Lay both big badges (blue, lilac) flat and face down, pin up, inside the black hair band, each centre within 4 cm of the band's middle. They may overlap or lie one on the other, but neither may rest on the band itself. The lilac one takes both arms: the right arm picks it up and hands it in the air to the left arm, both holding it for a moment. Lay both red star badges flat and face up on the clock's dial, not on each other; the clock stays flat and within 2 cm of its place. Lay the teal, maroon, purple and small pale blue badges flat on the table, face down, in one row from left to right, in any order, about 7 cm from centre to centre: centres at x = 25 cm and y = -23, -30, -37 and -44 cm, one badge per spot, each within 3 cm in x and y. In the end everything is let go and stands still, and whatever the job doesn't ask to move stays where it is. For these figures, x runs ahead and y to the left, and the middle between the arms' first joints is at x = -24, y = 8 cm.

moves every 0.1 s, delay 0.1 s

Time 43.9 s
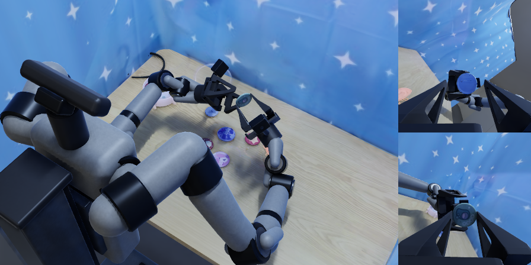C551 R530740472445469578579450536048e526734360 L530741475582461458450415481078e432748438

L501500497
hold
hold
hold
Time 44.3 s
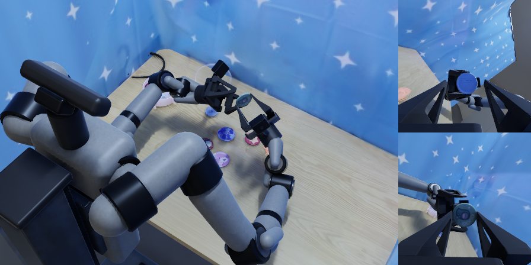C551 R530740472445469578579450536048e526734360 L530741475582462458451415481078e433748437

hold
L503498493
L505496487
L506495488
L505497495
L503499500
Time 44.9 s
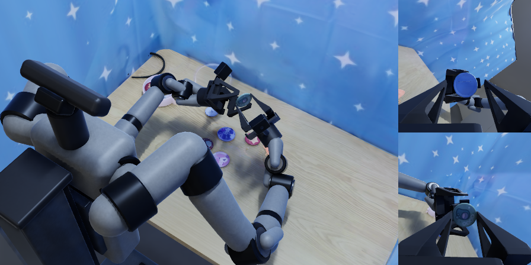C551 R530740472445469578579450536048e526734360 L532739471582461458451415482078e434749435

hold
L501501500501500500460
L500500500501500500460
L500500501501500500460
